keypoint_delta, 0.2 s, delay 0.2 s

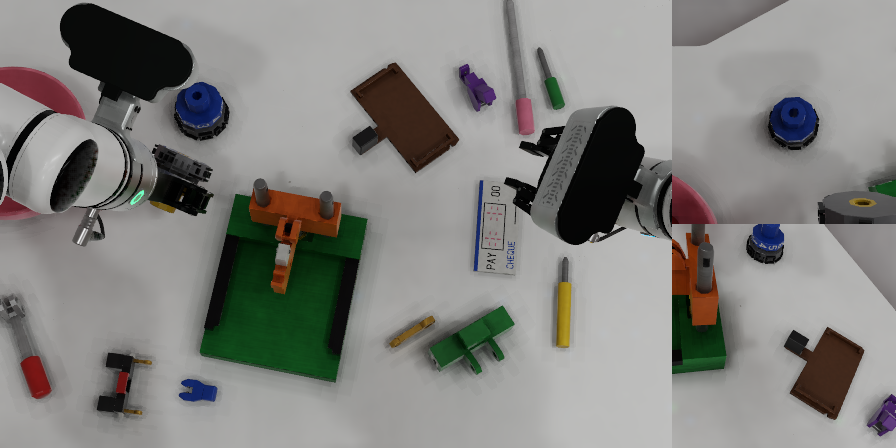R 168 924 344, -42 80 44, 39 -27 88, 30. L -144 921 325, 12 96 27, 91 1 -42, 44. Camera 1035, 0 95 30, 100 0 0

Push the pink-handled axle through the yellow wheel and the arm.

R502501500482477526523523477 L502499502461495534541505465
